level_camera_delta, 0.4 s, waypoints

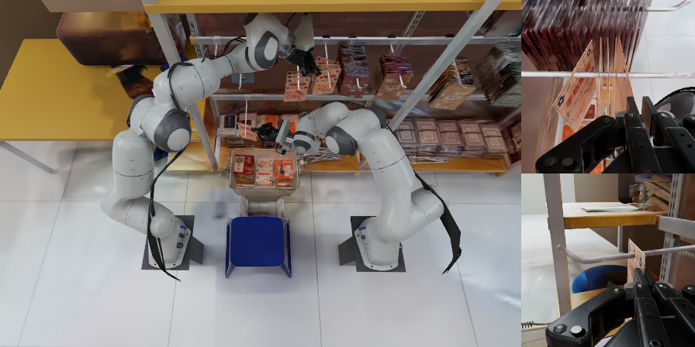R -61 1259 783, -94 2 35, 35 0 94, 3. L 203 860 792, 71 70 -2, -1 -1 -100, 11. Camera 1705, -2 92 39, 100 2 0

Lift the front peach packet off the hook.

R499500500500500500497 L500500500500500500499
